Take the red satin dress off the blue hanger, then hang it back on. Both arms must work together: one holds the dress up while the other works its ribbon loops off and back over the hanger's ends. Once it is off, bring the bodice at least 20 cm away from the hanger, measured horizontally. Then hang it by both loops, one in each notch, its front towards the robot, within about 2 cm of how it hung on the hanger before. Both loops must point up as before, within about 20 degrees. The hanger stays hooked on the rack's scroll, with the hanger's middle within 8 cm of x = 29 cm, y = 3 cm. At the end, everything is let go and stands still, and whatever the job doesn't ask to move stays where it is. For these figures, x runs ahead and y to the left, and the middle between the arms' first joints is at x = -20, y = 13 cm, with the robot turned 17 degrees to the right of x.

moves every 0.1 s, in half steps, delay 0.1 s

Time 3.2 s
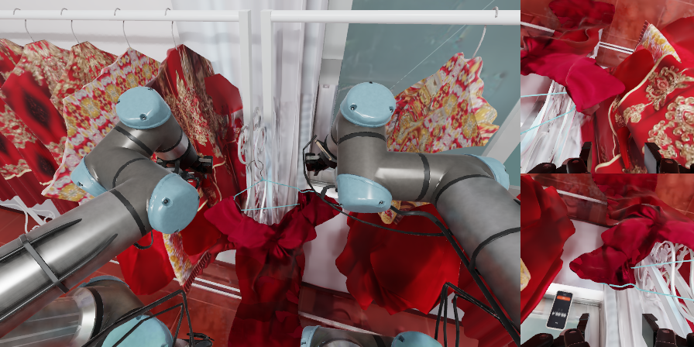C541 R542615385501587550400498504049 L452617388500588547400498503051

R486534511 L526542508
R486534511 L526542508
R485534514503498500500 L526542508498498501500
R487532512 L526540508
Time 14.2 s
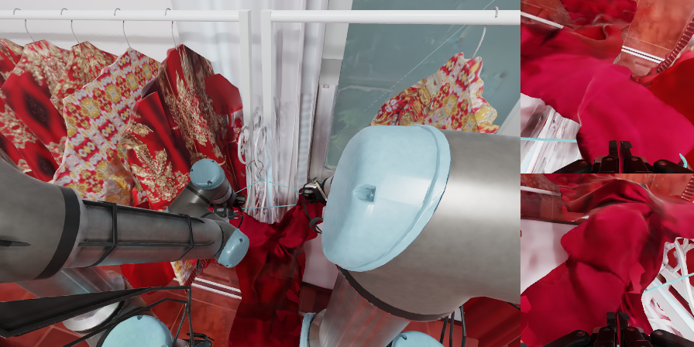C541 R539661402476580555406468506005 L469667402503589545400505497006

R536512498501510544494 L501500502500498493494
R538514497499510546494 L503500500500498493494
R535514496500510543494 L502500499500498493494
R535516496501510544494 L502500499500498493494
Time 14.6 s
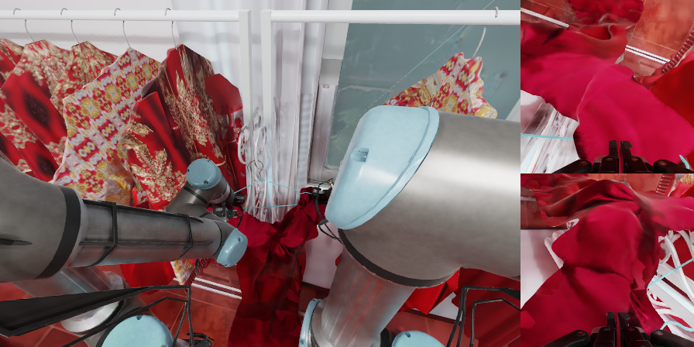C541 R543662402464575556413451510005 L469667402506589545400509497006

R535518496499510546494 L502500499501498494494
R532516496500510543494
R530518497501510542494 L500502500501500494494
R528518497500508540494 L501502502
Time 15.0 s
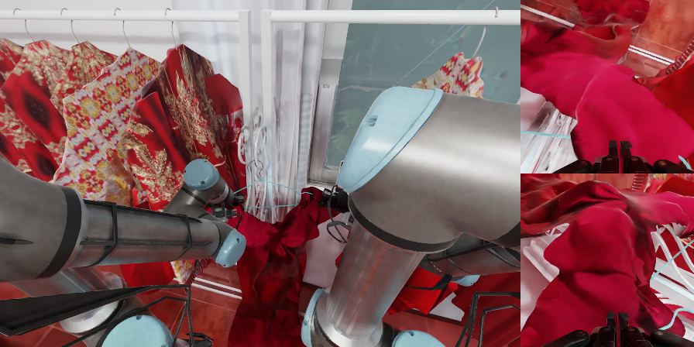C541 R547664402455569557423438513005 L469667402508589545401511496006

R524514489500506530494 L501502492
R518508481501504522494 L504500482
R516504471501502512494 L506500471
R512500463500502507494 L507498462
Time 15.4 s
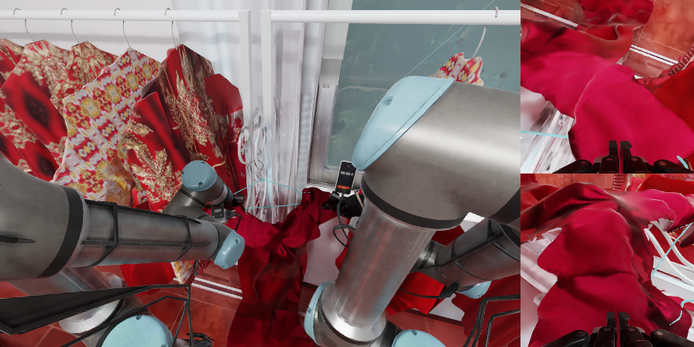C541 R550666400446561558434427516005 L469667401510588546401513496006

R510498463 L507498462
R504492472502498496494 L505496464500496500494
R500486480502494489494 L504492465499494498494
R494478495501488482494 L500488470500490497494
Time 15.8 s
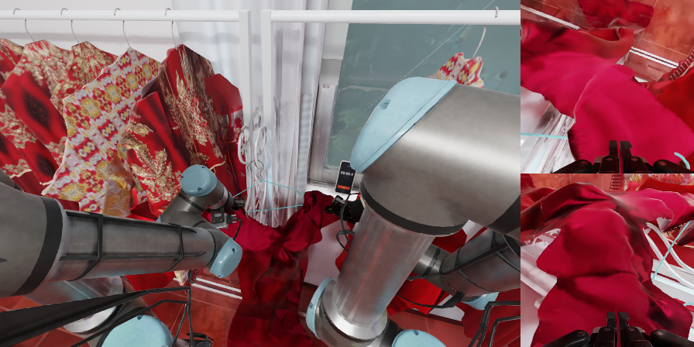C541 R552667396446560559435426516005 L470667397510588546401514495006

R488472507502484476494 L498486474499488496494
R486468515502482473494 L497484480501488494494
R480466520502482473494 L494482485501488494494
R477466522502484473494 L490482490501490494494
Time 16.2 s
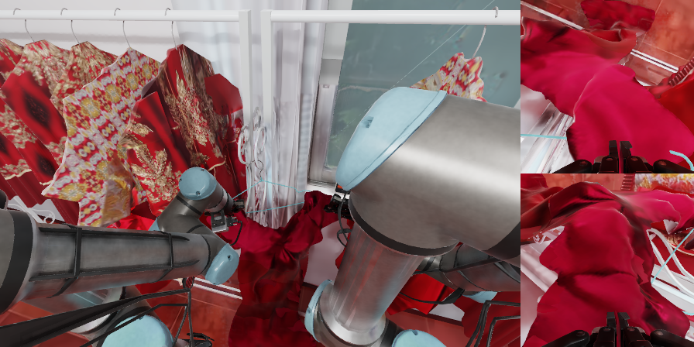C541 R551664396448565556428432512005 L470665393510588546402516491006

R472466523504484475494 L487482492502490496494
R471466524502486476494 L485480496500490497494
R473470520503488480494 L485484496500492497494
R472472519504490482494 L482482499500492497494
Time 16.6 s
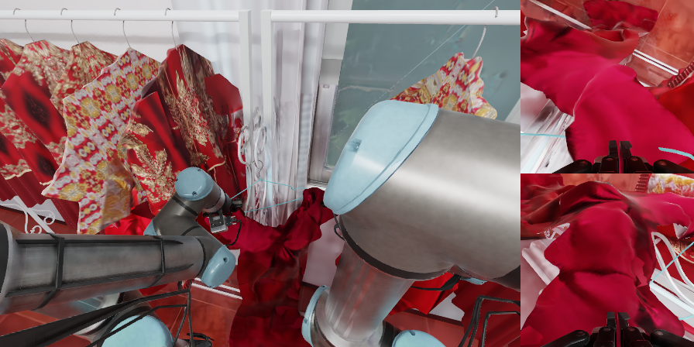C541 R548660399451570553421440506005 L469663392510588547402518487006

R469474518502490483494 L479482498500492497494
R466472518504490482494 L477482500500492497494
R464472519504490482494 L474482499500492497494
R462472519504488482494 L474480499500492497494
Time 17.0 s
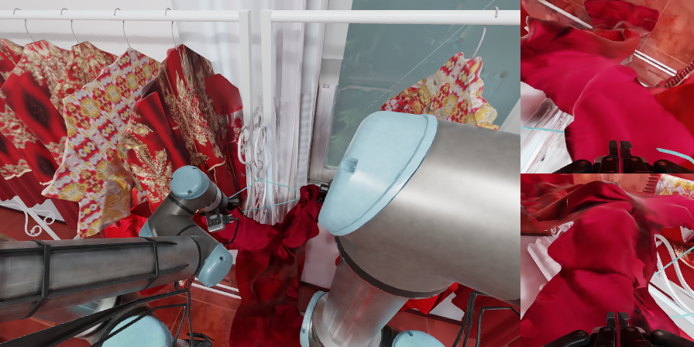C541 R544658400454572551417445503005 L467662392510588547403519484006

R462470519504488482494 L474480499500492497494
R468474517504490485494 L477482500500494497494
R466476515504492485494 L477484500500494497494
R465476514504492485494 L476484501500494497494
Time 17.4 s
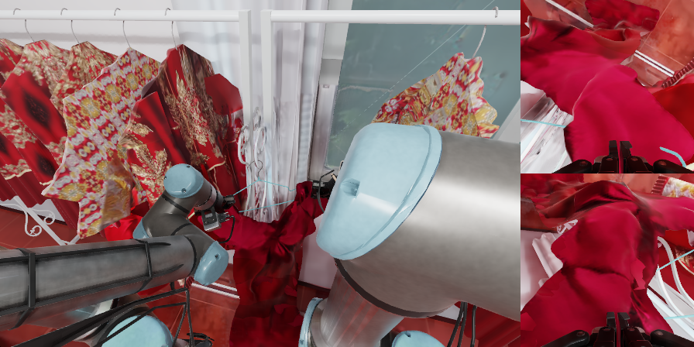C541 R540655403457575550412452498005 L463660392509588547404521481006

R462476513504492482494 L474484499500494497494
R460476513504492482494 L473484500502494496494
R458476514506490481494 L471484502502494496494
R460476513504492482494 L473484500
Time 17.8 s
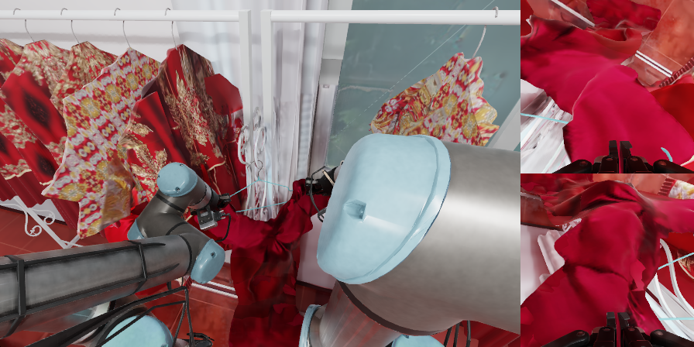C541 R535652404461578550409458494006 L460658392509587548405522478006

R459480508506492481494 L473488500
R460484507504494479494 L473492500500498497494
R462486503504494479494 L476494501
R465488504506496481494 L477496502500500497494
